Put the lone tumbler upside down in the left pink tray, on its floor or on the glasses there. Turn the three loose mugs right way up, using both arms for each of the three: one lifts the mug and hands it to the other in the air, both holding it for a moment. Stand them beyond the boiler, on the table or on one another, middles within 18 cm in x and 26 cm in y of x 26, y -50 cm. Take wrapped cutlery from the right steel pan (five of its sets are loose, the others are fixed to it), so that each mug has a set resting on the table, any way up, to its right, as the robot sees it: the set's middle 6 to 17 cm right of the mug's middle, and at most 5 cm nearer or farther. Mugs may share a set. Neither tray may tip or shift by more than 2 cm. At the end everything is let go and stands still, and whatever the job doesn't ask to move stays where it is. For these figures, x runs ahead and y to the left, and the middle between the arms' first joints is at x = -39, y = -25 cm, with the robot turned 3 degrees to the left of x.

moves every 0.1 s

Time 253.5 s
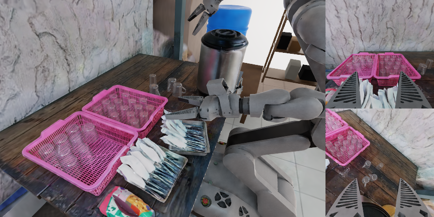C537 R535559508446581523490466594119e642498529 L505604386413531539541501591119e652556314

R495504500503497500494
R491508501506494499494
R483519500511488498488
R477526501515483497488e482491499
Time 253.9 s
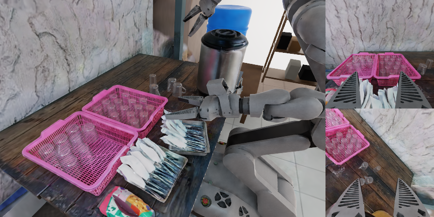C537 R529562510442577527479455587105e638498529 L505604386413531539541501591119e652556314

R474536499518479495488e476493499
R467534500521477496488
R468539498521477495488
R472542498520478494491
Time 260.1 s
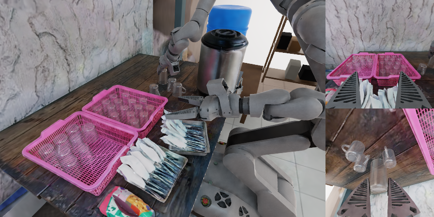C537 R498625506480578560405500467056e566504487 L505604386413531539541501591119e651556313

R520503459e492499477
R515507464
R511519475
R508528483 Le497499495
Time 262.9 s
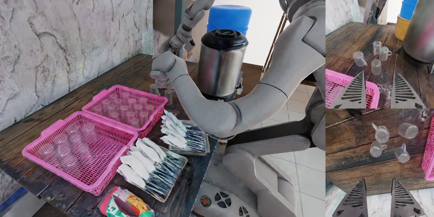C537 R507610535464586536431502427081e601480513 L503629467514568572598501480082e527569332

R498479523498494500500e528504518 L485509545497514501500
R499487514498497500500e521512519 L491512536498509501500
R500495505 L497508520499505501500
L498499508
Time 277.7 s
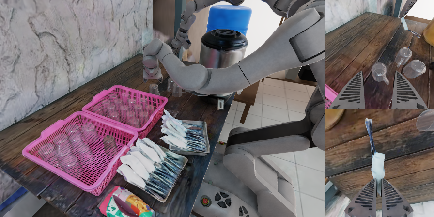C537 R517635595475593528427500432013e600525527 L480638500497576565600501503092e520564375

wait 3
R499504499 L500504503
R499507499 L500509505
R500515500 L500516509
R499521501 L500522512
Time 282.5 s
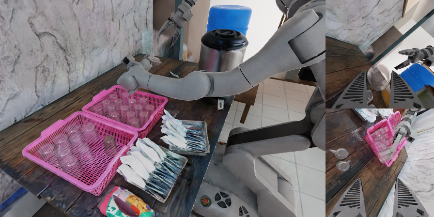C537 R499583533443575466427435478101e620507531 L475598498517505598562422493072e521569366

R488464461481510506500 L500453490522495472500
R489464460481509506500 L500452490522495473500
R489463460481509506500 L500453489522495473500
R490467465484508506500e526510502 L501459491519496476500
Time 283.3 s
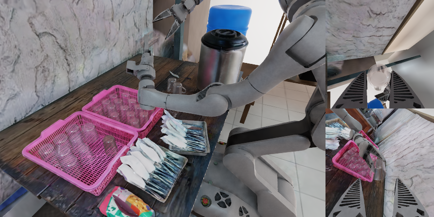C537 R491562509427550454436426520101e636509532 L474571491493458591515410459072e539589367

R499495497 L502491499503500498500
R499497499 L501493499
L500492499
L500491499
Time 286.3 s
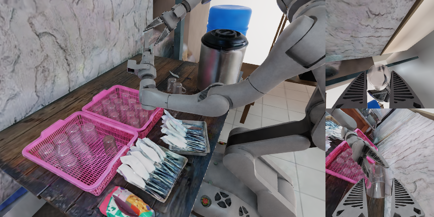C537 R478569496427550454436426521082e623507531 L474569491493456589513411457072e540590367

R500500500500500500504
hold
L500501500500500500521
L500501499500500500521
R503499504 L497503494500500500514
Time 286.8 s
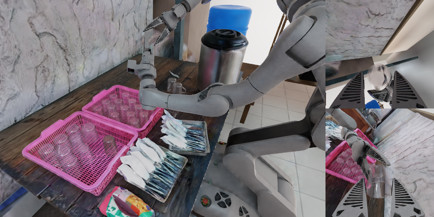C537 R478569496427550454436426521082e623507531 L474569491493456589513411457090e540590367

R506498508 L494506488
R511502517504499499500 L496513484497500504500
R515507525508497497500 L500519483495501507500
R517517533513496494500 L511526487492501514500
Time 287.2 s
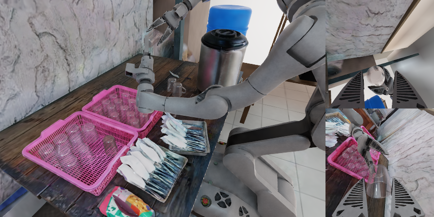C537 R482572504430556456433427513082e624507531 L475574485498459591519410460092e537588362

R518527540518495492500 L521531492488501520500
R519537543522493490500 L535535501485502526500
R519542544525491489500 L546538508483502530500
R520547545526491487500 L548538511482504532500
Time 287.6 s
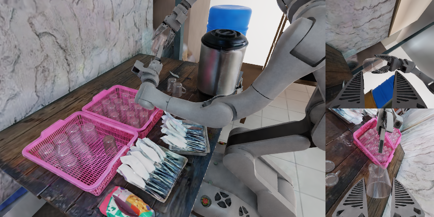C537 R490587523444578472423438483082e619503530 L491588488514482597551417477092e539590355

R520548544526492487500 L545540511482505532500e504501478
R520548544526492487500 L535539509483506533500
R519548546526492487500 L528540508484508533500
R519548546526492487500 L519537508484510532500
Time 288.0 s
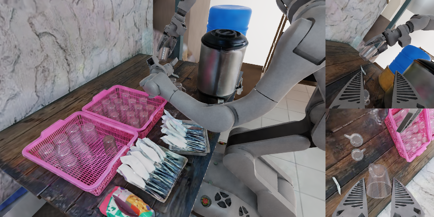C537 R499606543462592499417465456082e609501527 L507606492527515595582444486092e536587350

R520548546526492486500 L513534508485512531500
R517542539523492488500e479510495 L510531507486513532500
R516538534520493490500e483514497 L509531508486513532500
R512529522513496493500 L509532511487511528500
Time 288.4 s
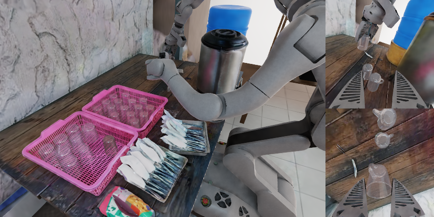C537 R504621558474593525419494441082e602504525 L514622496530548582595480477092e527578354

R510520515509497494500 L508534513489510525500
R506510509505498497500 L506533514492507519500
R503504505e502508503 L504529516495505513500
R502501503e504508504 L502523513498502507500
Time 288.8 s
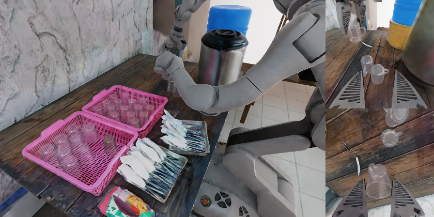C537 R505624561477593530421500439082e600506524 L518636501525563573595499469092e524575362

R504503502 L500516511
R504502502 L499509506
R502501501 L500505501
R502501501 L498502500
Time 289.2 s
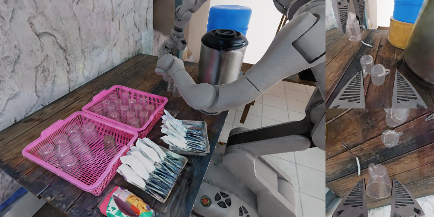C537 R506625561477593530421500439082e600507525 L518638503524563574595500469092e525575364

R502500501 L498501500
L498501500
L498501500
hold
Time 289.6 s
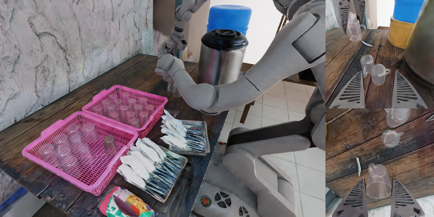C537 R506625561477593530421500439082e600507525 L518639503524563574595501469092e525576364

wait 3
R499504501500501500500 L500504503
R499508501500502500500 L501509505
R497518500500503500500 L504516510
R495524499500504500500 L505521514
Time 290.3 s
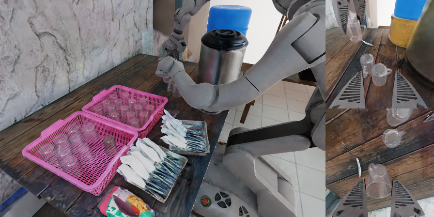C537 R507630562479593531419501441082e599510525 L518644505523563574595501469092e526576367

R497533499500503500500 L507525517
R497538499500502500500 L507526518
R498540498 L506521516
R498539498 L504515513
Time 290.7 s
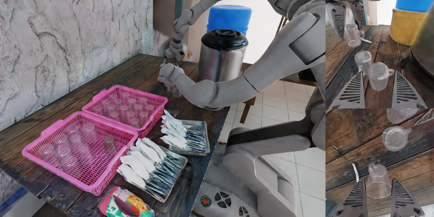C537 R506644562480593532417501444082e595518524 L521654511523564574595501469092e528577373

R498533499 L502508509500500500494
R498528498 L502504506500500500494
R498519498 L501501503500500500488
R498513498 L500500501500500500488
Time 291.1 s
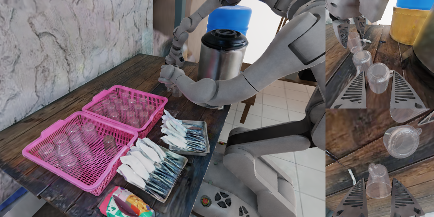C537 R507654562480593531417502444082e593525523 L521656513523563574595501469078e529577376

R496507499 L499499501500500500488
R496504499 L499499501500500500488
R496501499 L500499501500501500488
R496500499 L500499501500501500488
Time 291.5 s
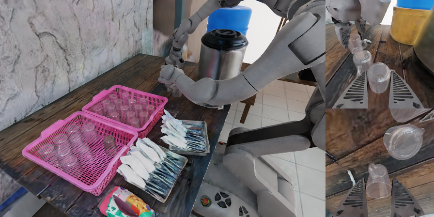C537 R507655562480593532417502444082e592526523 L521656513523564574595501469069e529577376

R496499499 L501499500500500500494
R496499498 L501499500500500500494
R497500499 L500501499500500500494
L499501499500500500504
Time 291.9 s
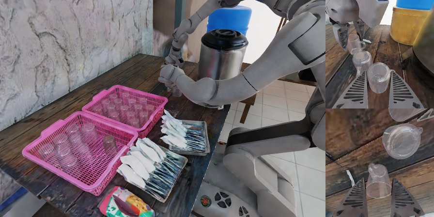C537 R506655562480593532417501444082e592526523 L521655513524563574595501469069e529577376

hold
hold
hold
R500499500500500501514 L500494500
R500499500500500500512 L500488500
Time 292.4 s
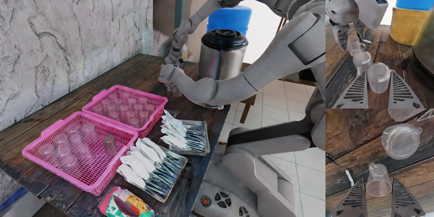C537 R505655562479593532418501443088e592526523 L521654513524563574595501469069e529577376

R501491501500500500508 L498476499501499498500
R501484500 L497465499501499497500
R501471499 L493454497504498490500
R502461499499499501500 L488446495507496484500
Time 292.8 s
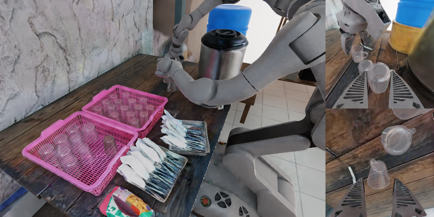C537 R505647561479593531418500443091e595520524 L519639512528558577595493471069e527576372

R499453493497496504500 L479446490510493478500
R498448490497494507500 L477445488513493472500
R496447483495491510511 L473449485514492469500
R494448479494488513511 L473448486514491467500
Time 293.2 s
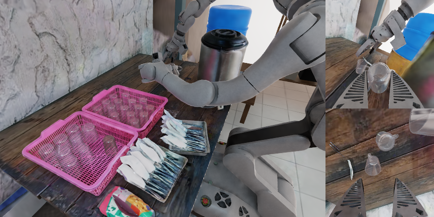C537 R504628556466591523426489434098e606508527 L508616507536529589589460477069e525575367

R495449476493487514506 L474447487515491467500
R495449474492487514500 L475447487515492467500
R495450474492487514500e547502508 L475447487515492466500
R495450474493487514500e544510507 L474446487515492466500
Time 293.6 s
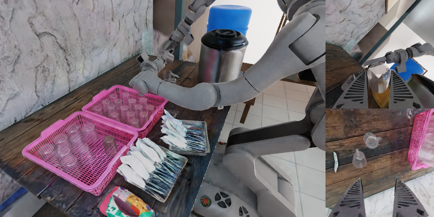C537 R501608546446584506444469423101e624504531 L496593502528493596565428475069e527578365

R495451473492487514500 L475447487515493466500
R494450472492486514500 L475448487515493466500
R496451473492486514500 L476448488515493466500
R497453475492487513500e520514501 L479448488515493467500
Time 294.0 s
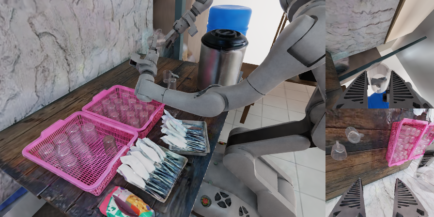C537 R498588534431571485469452418101e636507531 L482570496504464593530411464069e536587365

R496453476493487513500e514514501 L484454490514494471500
R496454475492487514500 L489459492513496475500
R497454475492487513500 L494470496510498482500e528515513
R496453475493487513500 L499477498507499488500e517509504
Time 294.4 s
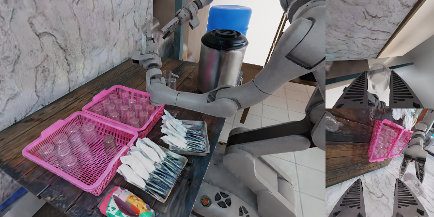C537 R495568523424553463497440420101e638510532 L476555493485452586504412452069e550596371

R496454475493486513500 L496493497502498494500
R496457475493486513500 L499497498
R496464479494488511500 L500498499
R497469482495490510500 L501497499e494499490
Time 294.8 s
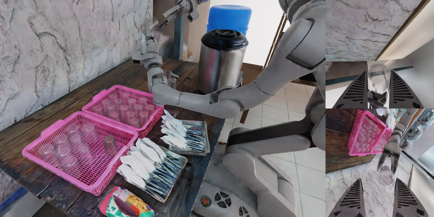C537 R493550513424535445523435428101e635510532 L476554493483451586502413451069e552597371

R498480487497493507500 L501497499e493498488
R498488491498495504500e493497500 L497502497
R499495495499497502500 L501498500
L502498501
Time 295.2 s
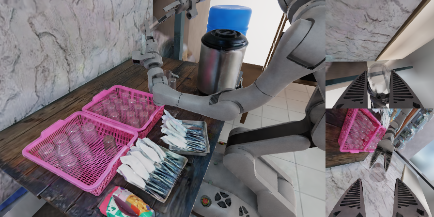C537 R492544510426529439531435431101e632510532 L476554492482452586502413451068e551597369

R501502499 L502499500
R501502499
R501502499
hold
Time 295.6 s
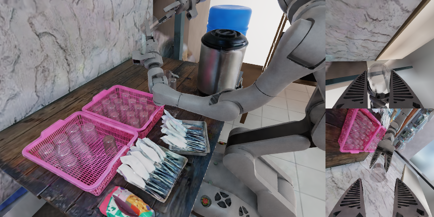C537 R492545510426529439531435431101e632510532 L476554492482451586502413451068e551597368

hold
hold
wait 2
R496501497
R493503494
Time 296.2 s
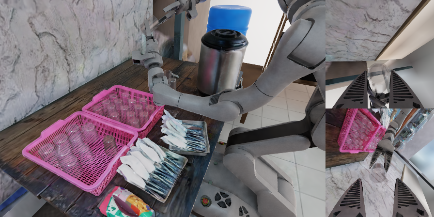C537 R492545509426529439531434431101e632510532 L476554492482451586502413451068e551597368

R486507487
R481508482
R479511479
R478513477
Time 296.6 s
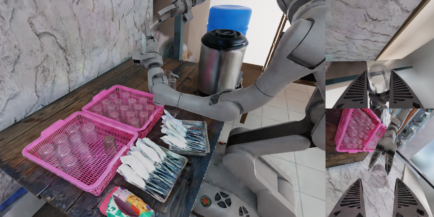C537 R484548503426528439531434431101e627510532 L476554492482451586502413451068e551597368

R481511480
R485509484
R490506490500500499494
R494504493500500500494
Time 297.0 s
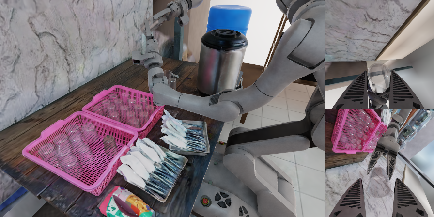C537 R479551498426529439531434431097e623510532 L476554492482451585502413451068e551597368

R497501496501500500488
R499500498501500500488
R499499498500500500488
R499498499500500500488
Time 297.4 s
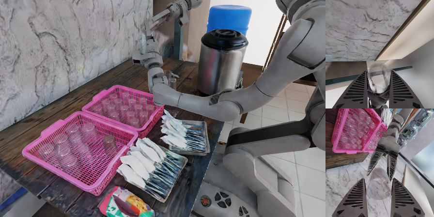C537 R479552497426529440530434431082e623510532 L476554492482451585502413451068e551597368

R499498499500500500488
R499498499500500500494
R499498499500500500494
R499498499500500500494
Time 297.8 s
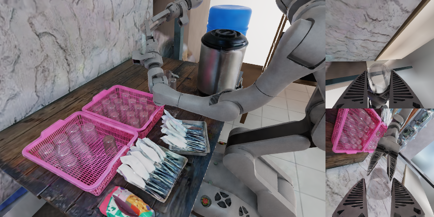C537 R478552497426529440530434431081e623510532 L476553492482451585502413451068e551597368

R500498500500500500504
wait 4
L500501500500500500525
L500501500500500500525
R503498503 L496504495500500500515
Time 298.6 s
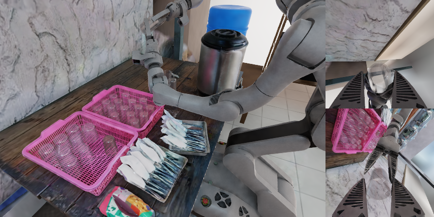C537 R479551497426529440530434431081e623509532 L476554492482451585502413450090e550596367

R506497506 L493507489
R512503515502500498500 L493514486498500504500
R517509523504501496500 L494521485495501507500e480490477
R521519531507502493500 L502531493490502514500e474485474
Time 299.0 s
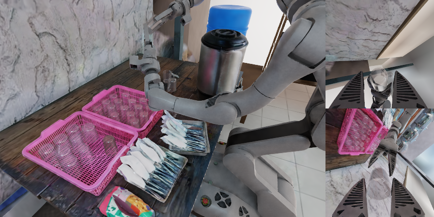C537 R484553503427535441527436428081e625508532 L475561487488454588507411454091e545594362

R524527535509502490500 L507538498487501520500
R526537538511502487500 L514541507484501525500
R526543540513502486500 L521544515481502530500
R526546540514502485500 L523542517480503532500
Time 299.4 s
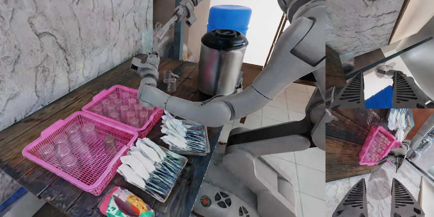C537 R495569518434556450514444418081e626505531 L484581492505476597540412476091e536588355

R526547540514503484500 L523541517480503532500
R527547540514503484500 L525540519481503532500
R528548541514502484500 L525542520481503532500
R528549541514502484500 L525542520481503533500
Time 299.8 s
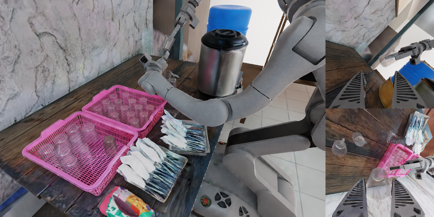C537 R506587535447578466500460409081e622502530 L496601500514510598575435496091e533584353

R529551541514502484500 L524541520481503533500
R529552541514502484500 L525540520481503532500
R530552541515502483500 L525540520481503532500
R531552540514502483500 L523542522483503529500
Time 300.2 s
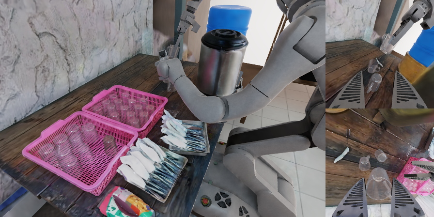C537 R516606551465592484490479403081e614502528 L507621509507543590597475505091e531583356

R531551540514502483500 L519541523485503525500
R528546536513502485500 L513536523489502518500
R525540530511502487500e481521498 L508530522493502513500
R519529521507501491500e487520500 L502523517497501507500
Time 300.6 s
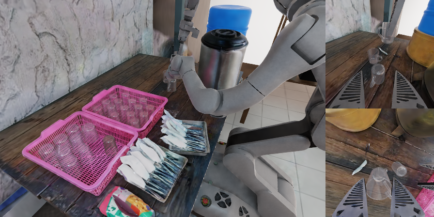C537 R525621564482598500485498401081e605507527 L513637516498557582600499503091e531582366

R515522514504501494500 L498513514e507504514
R509512508502500496500 L496506508e506504508
R504505503 L502501504
R503503502 L500498502
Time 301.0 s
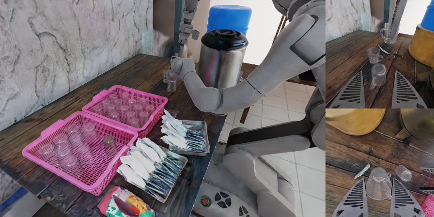C537 R528625567486599502485500401081e603510527 L513640519497557582600501503091e532583369

R503503502 L500498502
R504503502 L500498501
R504503502 L499498501
R503502502 L499498501
R502502501 L499498501
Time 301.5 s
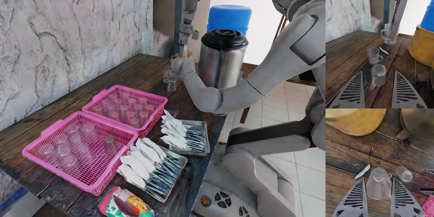C537 R528625567487599503485501401081e603511527 L513640519497557582600501503091e532583369

hold
hold
hold
R501504501 L500504503
R500508501 L500508506
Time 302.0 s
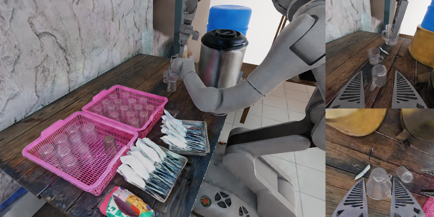C537 R529626567487599503485501401081e602512527 L512641520497556583600501503091e532583370

R499518500 L501515512
R498525500 L501520517
R497532498 L501523520
R497537498 L501524521
